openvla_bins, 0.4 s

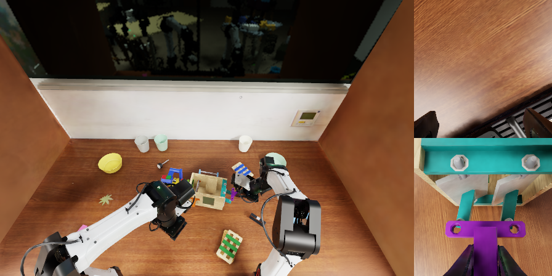R 141 252 841, -59 48 65, 18 -71 68, 16. L -134 329 680, -3 70 71, 83 41 -37, 64. Camera 886, 3 -69 -73

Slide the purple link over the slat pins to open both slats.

128 133 133 126 128 128 29 128 128 128 128 128 128 174
